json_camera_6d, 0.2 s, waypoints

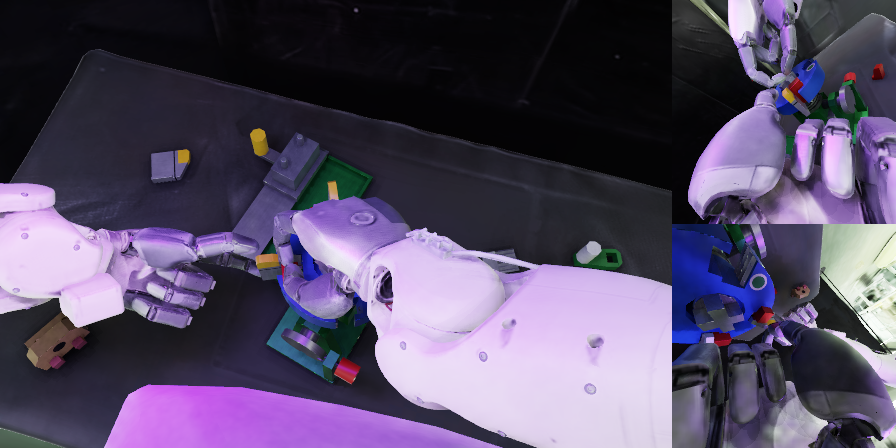R -55 45 589, -51 33 79, -2 92 -40, 0, tips -36 -92 188, -35 -95 191, -21 -75 99, -2 -79 92, 15 -87 82. L -95 49 627, 98 17 -7, 0 40 91, 69, tips -57 59 200, -56 140 201, -20 75 102, 0 77 96, 19 83 84. Camera 796, 0 -40 -92
{"right": {"position": [-0.055, 0.045, 0.589], "rotation": [0.859, 0.218, 0.464, -0.020, 0.918, -0.395], "gripper": 0.000, "thumb": [-0.036, -0.092, 0.188], "index": [-0.035, -0.095, 0.191], "middle": [-0.021, -0.075, 0.099], "ring": [-0.002, -0.079, 0.092], "little": [0.015, -0.087, 0.082]}, "left": {"position": [-0.095, 0.049, 0.627], "rotation": [-0.182, 0.899, -0.397, -0.002, 0.404, 0.915], "gripper": 0.069, "thumb": [-0.057, 0.059, 0.200], "index": [-0.056, 0.140, 0.201], "middle": [-0.020, 0.075, 0.102], "ring": [0.000, 0.077, 0.096], "little": [0.019, 0.083, 0.084]}}

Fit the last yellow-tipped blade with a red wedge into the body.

{"right": {"position": [-0.055, 0.041, 0.583], "rotation": [0.852, 0.216, 0.477, -0.017, 0.921, -0.388], "gripper": 0.000, "thumb": [-0.036, -0.092, 0.188], "index": [-0.035, -0.095, 0.191], "middle": [-0.021, -0.075, 0.099], "ring": [-0.002, -0.079, 0.093], "little": [0.015, -0.087, 0.082]}, "left": {"position": [-0.099, 0.047, 0.626], "rotation": [-0.170, 0.902, -0.398, 0.010, 0.405, 0.914], "gripper": 0.072, "thumb": [-0.057, 0.059, 0.200], "index": [-0.056, 0.140, 0.201], "middle": [-0.020, 0.075, 0.102], "ring": [0.000, 0.077, 0.095], "little": [0.019, 0.083, 0.084]}}
